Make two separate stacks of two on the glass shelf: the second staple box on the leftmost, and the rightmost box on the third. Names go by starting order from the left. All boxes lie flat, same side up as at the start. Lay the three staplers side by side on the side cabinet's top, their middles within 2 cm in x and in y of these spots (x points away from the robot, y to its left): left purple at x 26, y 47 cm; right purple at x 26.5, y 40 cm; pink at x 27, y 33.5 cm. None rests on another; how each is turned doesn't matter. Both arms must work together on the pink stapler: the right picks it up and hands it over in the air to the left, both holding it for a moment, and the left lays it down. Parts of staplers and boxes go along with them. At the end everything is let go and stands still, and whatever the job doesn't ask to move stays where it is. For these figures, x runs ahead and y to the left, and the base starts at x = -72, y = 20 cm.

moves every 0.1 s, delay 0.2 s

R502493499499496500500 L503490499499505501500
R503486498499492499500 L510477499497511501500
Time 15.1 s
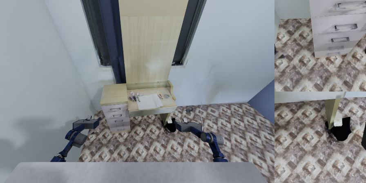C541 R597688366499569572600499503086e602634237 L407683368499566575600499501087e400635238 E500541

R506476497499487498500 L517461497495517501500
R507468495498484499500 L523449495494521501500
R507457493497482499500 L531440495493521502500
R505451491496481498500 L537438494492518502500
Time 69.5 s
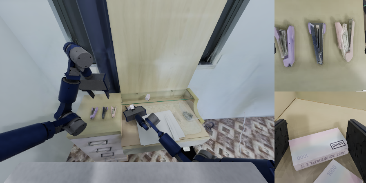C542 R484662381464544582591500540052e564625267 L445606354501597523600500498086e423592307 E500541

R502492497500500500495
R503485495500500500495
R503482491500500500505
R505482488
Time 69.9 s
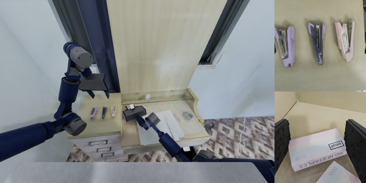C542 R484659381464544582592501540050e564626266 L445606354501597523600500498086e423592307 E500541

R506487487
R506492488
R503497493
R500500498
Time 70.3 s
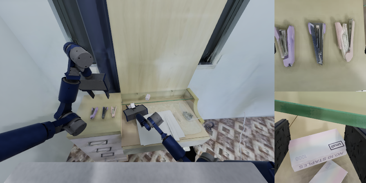C542 R486652376464544582592501540050e566628264 L445606354501597523600500498086e423592307 E500541

hold
hold
R503496489
R506492479500499500500
R510484468500497500500
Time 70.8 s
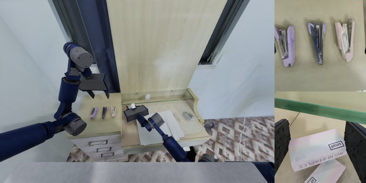C542 R486651374464544582592501540050e568629262 L445606354501597523600500498086e423592307 E500541

R513476462500496500500
R511466479500494500500
R508459498500492500500
R506466526500490500500
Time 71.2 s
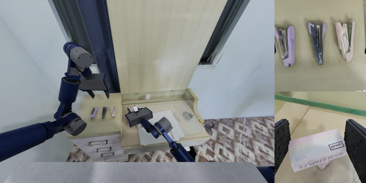C542 R491643362460544580590501544050e575632259 L445606354501597523600500497086e423592307 E500541

R504475548500489500500
R502487551500491501500e516475547
R500495549500492501500e510475539
R500508532500495500500
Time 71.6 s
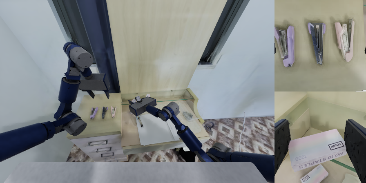C542 R492630374448543574582501557050e584626275 L445606354501597523600500498086e423592307 E500541

R501515517500498500500
R500517505
R500512500
R500507500500500500522
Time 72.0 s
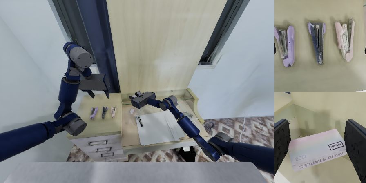C542 R492634386443544570578501562050e587620284 L445606354501597523600500498086e423592307 E500541

R499503500500500500522
R500501500500500500508
hold
hold
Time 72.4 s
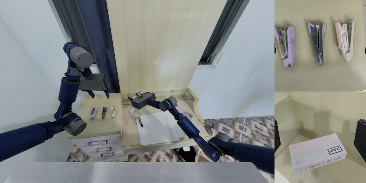C542 R492636386443544570578501562071e587620284 L445606354501597523600500498086e423592307 E500541

hold
R503492495
R507483489
R512489472499498499500
R515496458498496498500
R516508452497495497500
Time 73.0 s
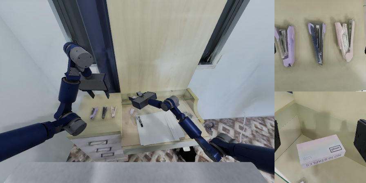C542 R493632384443544570578501563071e588621283 L445606354501597523600500498086e423592307 E500541

R516521450496495497500
R511539465496495496500
R505550481497494496500
R496545499498496498500
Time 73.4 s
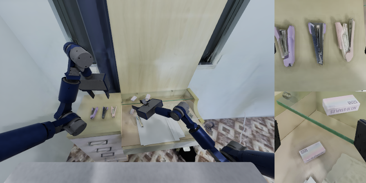C542 R500637363440549563573501568071e600626275 L445606354501597523600500497086e423592307 E500541

R487533512e485503499
R486520512e482502501
R488511509
R494504505
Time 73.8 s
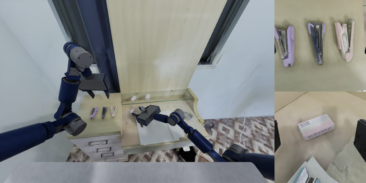C542 R498654363439553559569500572071e601627272 L445606354501597523600500498086e423592307 E500541

R498500501
hold
hold
R494505505
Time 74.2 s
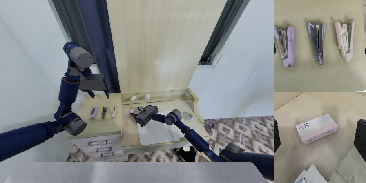C542 R496656365439553559570501572071e597627273 L445606354501597523600500498086e423592307 E500541

R487509510
R485511512
R486511513
R489509510
R492507507
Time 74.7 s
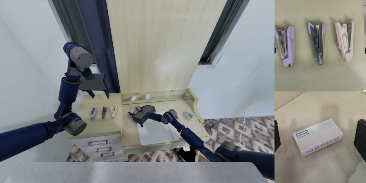C542 R492659368439553559570501572071e594626275 L445606354501597523600500498086e423592307 E500541

R496504503500499500474
R498502501500499500474
R500501501500500500490
R500500500500500500495
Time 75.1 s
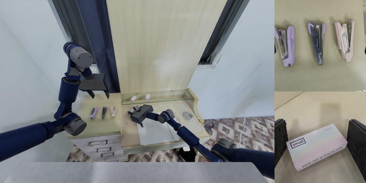C542 R488662371438552559569501572053e590625277 L445606354501597523600500498086e423592307 E500541

R500501500499500499495
R500501500499500500495
R500500500500500500505
hold
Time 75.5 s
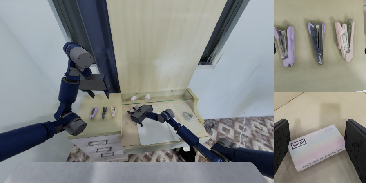C542 R488662371438553558569501573051e590625278 L445606354501597523600500498086e423592307 E500541

hold
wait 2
R505494496
R509487491500501500500
R517481485500503500500
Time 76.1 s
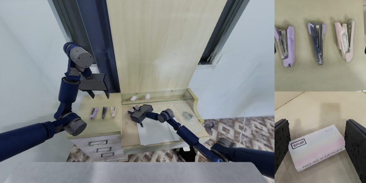C542 R488661371438553558569500573051e590625277 L445606354501597523600500498086e423592307 E500541

R523477479500504500500
R521468481500506500500
R517461485500508500500
R508454497500511500500
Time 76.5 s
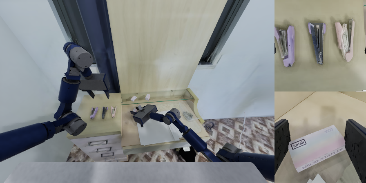C542 R496652364441553561572501569050e594628273 L445606354501597523600500498086e423592307 E500541

R500449508500514500500
R495462517500511500500e457493508
R494477523500508500500e467491510
R495490520500504500500
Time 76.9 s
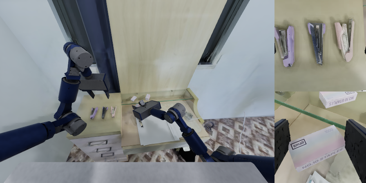C542 R498633364452553570583501556050e586628272 L445606354501597523600500498086e423592307 E500541

R495496515
R498500508
hold
hold
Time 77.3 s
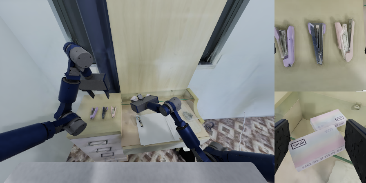C542 R497630371456554572586501551050e578625275 L445606354501597523600500498086e423592307 E500541

hold
R497500509
R495501517
R493500524
R490500530
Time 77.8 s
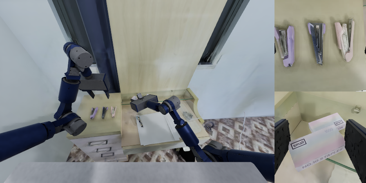C542 R496630374456554572586501551050e577624277 L445606354501597523600500498086e423592307 E500541

R491504525
R494507519
R497508510
R499509503
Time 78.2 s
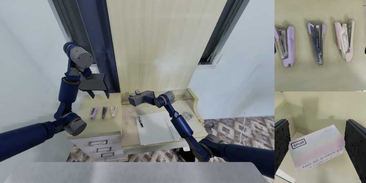C542 R493631385456553572586501552050e574619282 L445606354501597523600500498086e423592307 E500541

R500507500500500500523
R500503500500500500523
R500501500500500500508
hold
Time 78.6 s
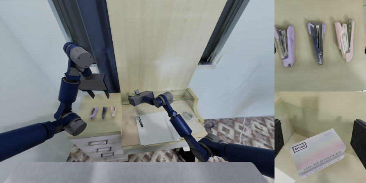C542 R492633387456553572586501551069e573619283 L445606354501597523600500498086e423592307 E500541

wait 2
R503489494498501499500
R507479489496502499500
R523469482492506497500
R538465475488510494500
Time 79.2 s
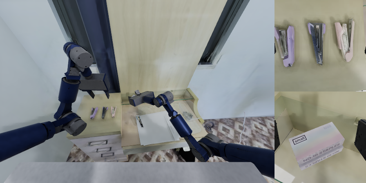C542 R494632385457556571586501551073e573618283 L445606354501597523600500498086e423592307 E500541

R539466477488510493513
R535474480489508494513
R525480487493506497500
R516487491496504498500
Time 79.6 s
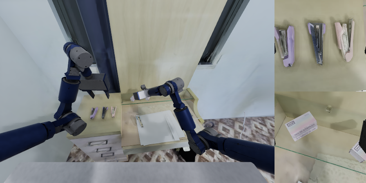C542 R508618375471570565592501539083e570612289 L445606354501597523600500498086e423592307 E500541

R507494496498502499500
R502499500
hold
hold
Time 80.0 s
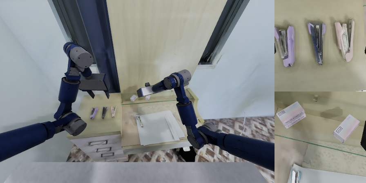C542 R514614372476575562594501535085e569608292 L445606354501597523600500498086e423592307 E500541

hold
hold
hold
hold
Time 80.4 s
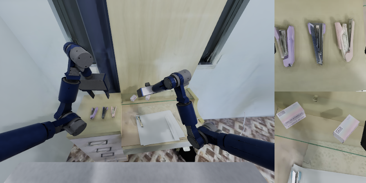C542 R514614372476575562594501535085e569608292 L445606354501597523600500498086e423592307 E500541

hold
hold
hold
hold
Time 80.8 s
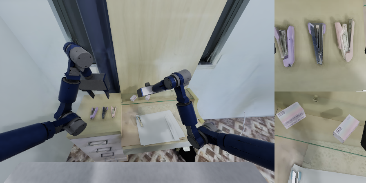C542 R514614372476575562594501535085e569608292 L445606354501597523600500498086e423592307 E500541

hold
hold
hold
hold
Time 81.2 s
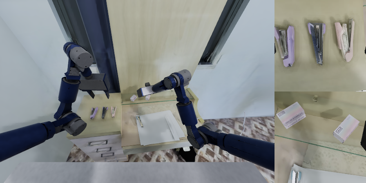C542 R514614372476575562594501535085e569608292 L445606354501597523600500498086e423592307 E500541

done
